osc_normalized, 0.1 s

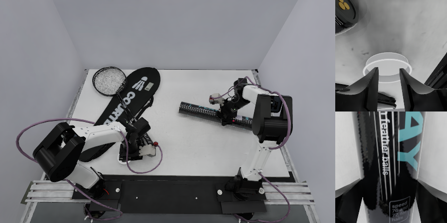R 365 -297 29, 11 42 -90, 97 -26 0, 68. L 153 204 18, -5 4 -100, -100 -3 5, 33. Camera -163 -7 854, 57 1 -82, 1 -100 -1

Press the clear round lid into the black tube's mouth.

[0.000, 0.000, 0.000, 0.000, 0.000, 0.000, 0.07, -0.004, 0.003, 0.009, -0.003, -0.002, -0.006, 0.26]
